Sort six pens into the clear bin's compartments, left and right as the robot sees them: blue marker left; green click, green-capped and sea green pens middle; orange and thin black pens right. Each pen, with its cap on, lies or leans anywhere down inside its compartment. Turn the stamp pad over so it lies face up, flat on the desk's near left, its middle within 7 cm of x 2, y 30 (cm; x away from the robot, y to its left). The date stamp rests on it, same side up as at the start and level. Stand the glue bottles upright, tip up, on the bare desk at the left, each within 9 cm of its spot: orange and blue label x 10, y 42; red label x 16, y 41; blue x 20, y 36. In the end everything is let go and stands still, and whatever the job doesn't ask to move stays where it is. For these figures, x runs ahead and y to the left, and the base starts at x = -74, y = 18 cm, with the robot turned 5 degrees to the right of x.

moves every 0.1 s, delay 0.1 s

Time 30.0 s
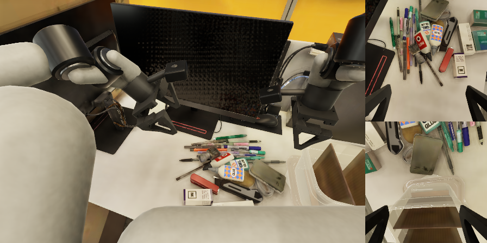C546 R570587319502599489540509591080e613512263 L498579328564577496494500400090e410528262

R489529512496509499500
R491535504493509500500
R493537498494507500500e495525522
R496534499496506500500e496522516
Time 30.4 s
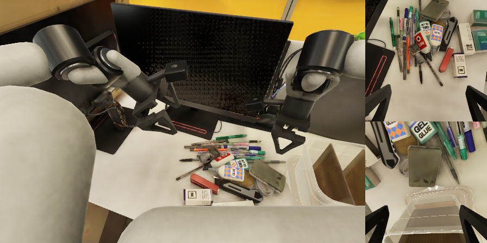C546 R566599323502599484551513585080e611521275 L498579328564577496494500400090e410528262

R498531499496505500500
R498520497497503500500
R500516494
R502516495
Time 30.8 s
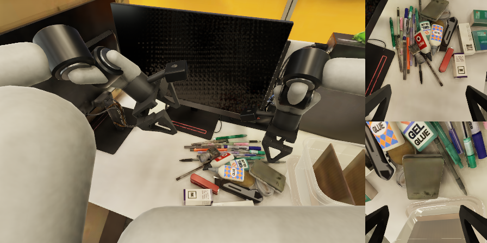C546 R566609323502598481555515582080e610529279 L498579328564577496494500400090e410528262

R502516493e499499500
R501514493e498494500
R503508499
R501505502
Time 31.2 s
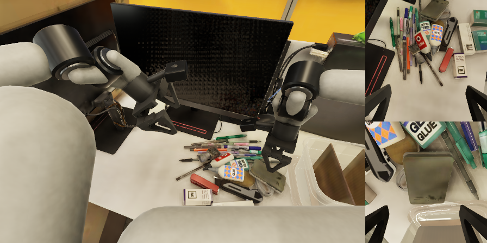C546 R567615319502598479555517582080e610529279 L498579328564577496494500400090e410528262

R501507499
R501508498e497495501
R501509497e496494501
R501505500
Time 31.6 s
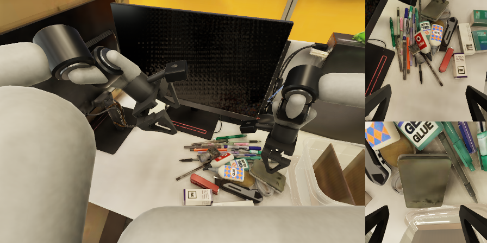C546 R567618318502598479555516582080e610529279 L498579328564577496494500400090e410528262

R499500504
hold
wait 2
R500511499498501502500
R500520496496501504500
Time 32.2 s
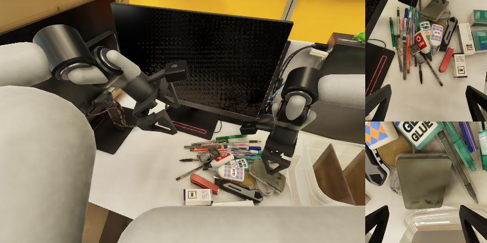C546 R567618319502598480555516582080e609529279 L498579328564577496494500400090e410528262

R500521493495501503500
R501518492497501502500
R500514495e498501502
R501513494498500501500e497500502
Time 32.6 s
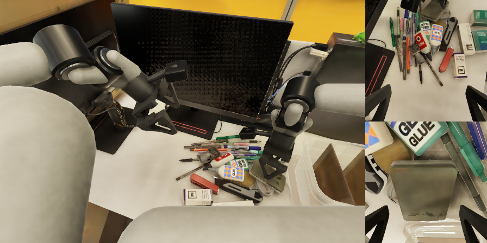C546 R567625318498597476556521580080e609531280 L498579328564577496494500400090e410528262

R502508497
R497504501
R498506498
R500508498
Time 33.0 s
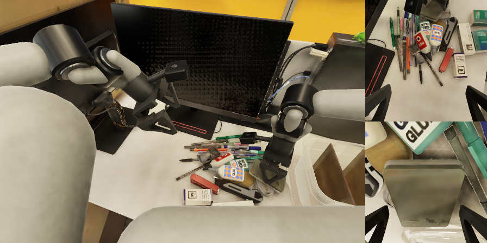C546 R568628316497597475556522580080e609531280 L498579328564577496494500400090e410528262

R500509497
R501508497
R500505498
R501503499e498497501
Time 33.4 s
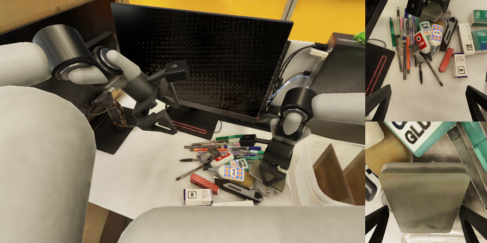C546 R568630315497597475556523580080e609532280 L498579328564577496494500400090e410528262

R501502500e498497502
R500500501
R498499502
hold
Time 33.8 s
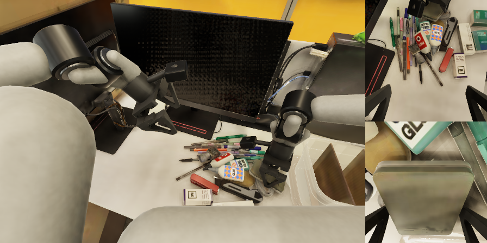C546 R568631315498597475556522580080e608532280 L498579328564577496494500400090e410528262

hold
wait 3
R500500500500500500495
R500500500500500500495
R500501499500500500490
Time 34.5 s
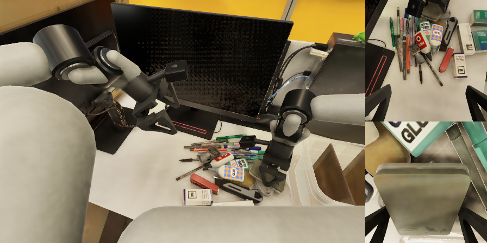C546 R568631315497597475555522580077e608532280 L498579328564577496494500400090e410528262

R500501499500500500490
R501500500500500500490
R501500501500500500490
R500500500500500500495
